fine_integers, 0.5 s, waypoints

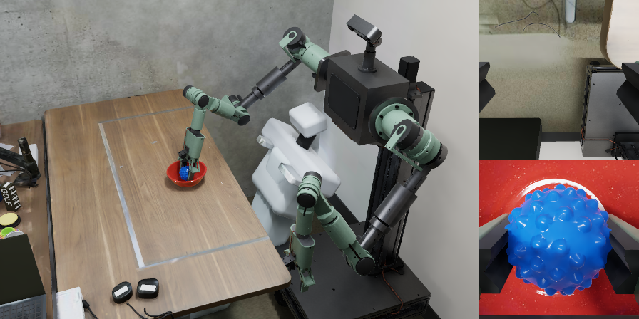R 576 -256 32, 27 7 -96, 26 -97 0, 49. L 404 445 64, 0 -3 -100, 1 -100 3, 75. Camera 946 1414 1269, -28 -78 -56, -94 34 0
57639,-25612,3189,-30518,-4068,-4340,4886,40404,44505,6397,31152,176,63,7540

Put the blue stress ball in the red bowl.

57581,-25656,3327,-30511,-4177,-4189,6952,40396,44484,6397,31143,152,59,7540
